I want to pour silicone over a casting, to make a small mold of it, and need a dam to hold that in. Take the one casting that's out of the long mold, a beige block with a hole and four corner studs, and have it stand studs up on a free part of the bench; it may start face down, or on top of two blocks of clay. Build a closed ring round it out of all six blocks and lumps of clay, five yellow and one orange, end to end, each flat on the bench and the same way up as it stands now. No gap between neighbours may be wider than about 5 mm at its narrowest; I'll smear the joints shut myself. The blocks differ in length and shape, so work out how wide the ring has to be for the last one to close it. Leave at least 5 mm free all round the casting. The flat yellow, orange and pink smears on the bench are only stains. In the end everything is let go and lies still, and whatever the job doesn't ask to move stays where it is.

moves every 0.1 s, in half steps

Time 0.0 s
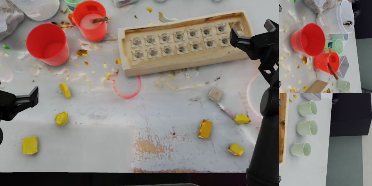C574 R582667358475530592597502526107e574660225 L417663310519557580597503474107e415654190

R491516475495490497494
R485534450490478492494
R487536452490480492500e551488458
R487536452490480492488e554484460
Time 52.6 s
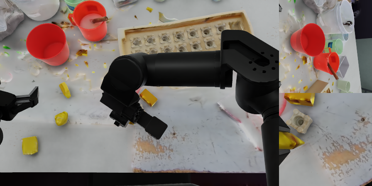C574 R489699288500600500444500417030e556610288 L417663310519557580597503474107e415654190

R498514498
R500516500
R500516500e501524492
R500516500e502526491
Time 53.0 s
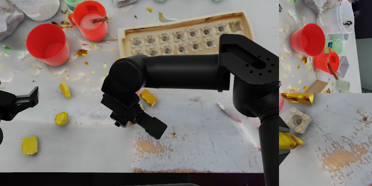C574 R489702288500600500445500417030e556612287 L417663310519557580597503474107e415654190

R498510498
hold
hold
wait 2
R498502502
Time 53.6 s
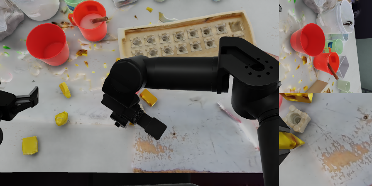C574 R489703288500600500444500417030e556614286 L417663310519557580597503474107e415654190

R499506506500498500500
R499506504
R498504500
R500504498
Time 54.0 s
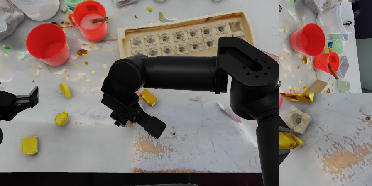C574 R489704288500600500445500417030e555614286 L417663310519557580597503474107e414654190

hold
R500502500500500500514e501514496 Le489494496
R500502500500500500508e501514496 Le489494496
L494502499
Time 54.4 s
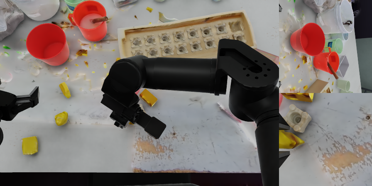C574 R488704288500600499445499416039e555616286 L417663310520557580597503474107e413653190

hold
hold
hold
R500480502 L506508501498514509500
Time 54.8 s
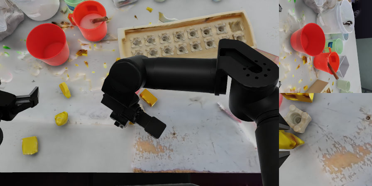C574 R489704288500600499445500417039e556615286 L417663310520557580596504473107e412652190

R500460500 L509516502495528515500
R521452504 L513522502493534518500
R547454510 L511522502493532518500
R540468509 L510516498494520511500
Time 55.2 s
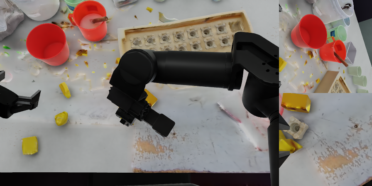C574 R494696289500600499445500417039e562612287 L418666310529562573587514453107e399645191

R544480506500500500505 L508514499496518509494
R560486505500498500505 L510514500496522511494
R571486509e568502485 L508518501494522513493
R540490505e541506488 L508512499495514507500
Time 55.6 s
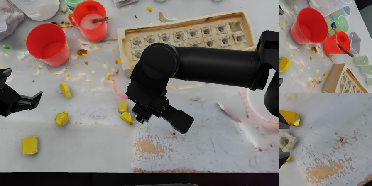C574 R506693291501600500445500416042e573610285 L420668311533567567579519442100e392640193

R539494503500500502509 L508512499497514507491
R558490504500500502509 L510514498496520509492
R572488507500502500506 L508518499494522511495
R539492503 L504510499497514507500
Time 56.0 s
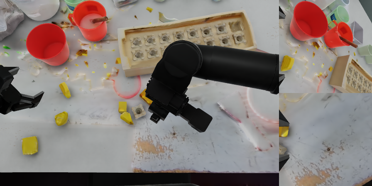C574 R517691292500600500444500417050e583609282 L421670311537570561570522432092e387635196

R540492505500498500508 L506512499495514507493
R556488506500498500508 L508514499496520511494
R571486511500500500506 L510514500496524513495
R540490505 L506512499495514507500
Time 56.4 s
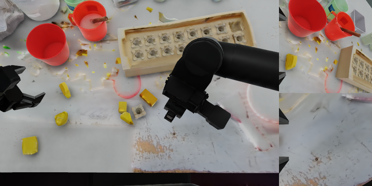C574 R528690293501600499445500416058e592607279 L422673311539574554559525423086e382630200

R542492505500500502507e534478486 L506510499495514507494
R558490506500500502507e545472480 L508512501496520509494
R574486513502502498505 L509514502496522513494
R542490505 L504510499498512509500
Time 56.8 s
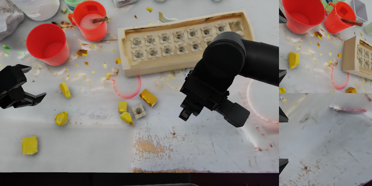C574 R540688294501600499444500417064e600603274 L423675312540578548547527416080e378626205

R540490505 L506510499497514507492
R558488506 L508512499496520509493
R571488509e547470467 L506514501494522513495
R541494503e527468483 L506510501495514507500
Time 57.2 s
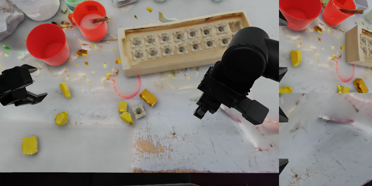C574 R551686295500600499444499417064e607600269 L424677312540582541535528410073e375621210

R544490506 L506510501497514507492
R558488508 L508512499496520511494
R571486509 L506512501494524513495
R540490505 L504508501497514507500
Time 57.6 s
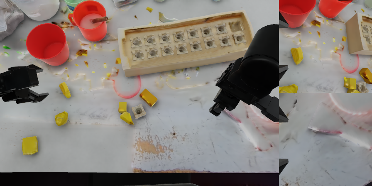C574 R562684297501600499444500417064e613597264 L425679312539586534521528406067e373617216

R533492502e519470482 L504512501498518509494
R543492504e522464476 L508518501495528515494
R548490505 L507520503493534520488
R531494502 L511518504493534520491
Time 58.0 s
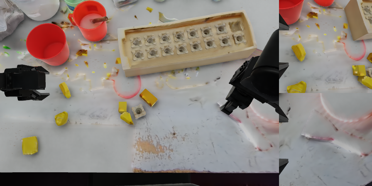C574 R570683298500600499444500417064e616592260 L426682312535591523498525403056e372615223

R518496501 L511518504493532518492
R512498500 L513516506495534517500
R504498501e502480500 L511518506495534517500
Re498476502 L513518506495532517500
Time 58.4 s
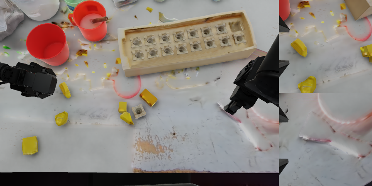C574 R572683298500600499444499417064e617590258 L428686312526596511471519406051e376621230

L511518506495532517500
L511516506493534518500
L511516506493532518500
L512516508495532517500
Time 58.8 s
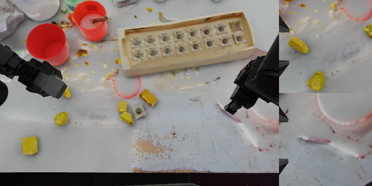C574 R572683298500600499445500417064e617589259 L430690313514599502447509416051e381626238

L511518506495534517500
Re498482502 L511518504493534518500
Re498478502 L511516504493530516500
R504498501 L509514504496524513500
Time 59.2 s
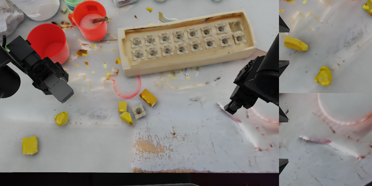C574 R572683298500600500445500417064e617587259 L432694314502600496429498430051e386629245

L505510503496520511500e511492528
L504506501497512507500e502486520
L502504502497512507500
L502508502498516509500
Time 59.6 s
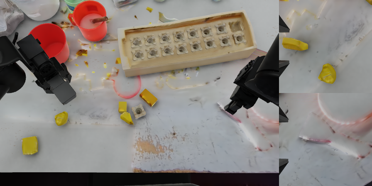C574 R572683298500600499445500417064e617586259 L433695314495600494422493438051e388628250

Re498482502 L505510503498518511500
Re496482503 L506510501498516509500
L504506499497508505500e503490516
Le498488509
